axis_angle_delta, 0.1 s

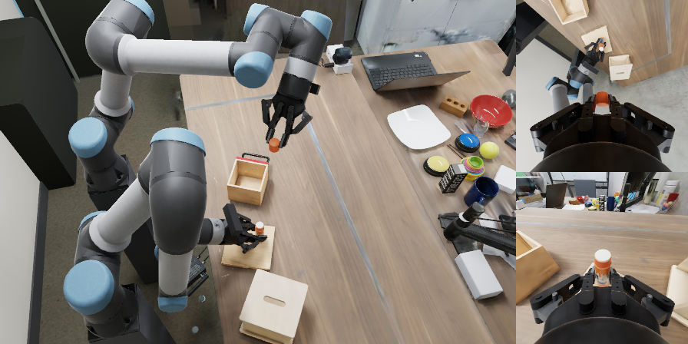R 466 -131 59, 82 7 -57, 8 -100 0, 26. L 525 -70 430, -46 -54 -71, 77 -64 0, 25. Camera 325 -704 1220, 13 56 -82, 97 -23 0

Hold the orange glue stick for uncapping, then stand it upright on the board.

right position: 0.0 0.0 -0.3; rotation: 0.17 -0.98 0.13 0.1; gripper: 0.0
left position: 0.0 0.0 0.0; gripper: 0.0
